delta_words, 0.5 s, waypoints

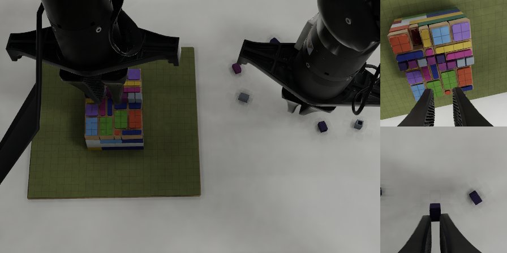R 150 622 314, -4 100 9, 95 6 -31, 6. L -61 590 307, 12 99 -11, 99 -13 -8, 14. Camera 680, 4 91 41, 100 -4 0

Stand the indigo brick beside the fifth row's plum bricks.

R left 31 up 15 away 30 tipaway 23 ccw 35 tipleft 2 close 5 L right 50 up 38 near 1 tipaway 1 cw 19 tipright 32 close 1
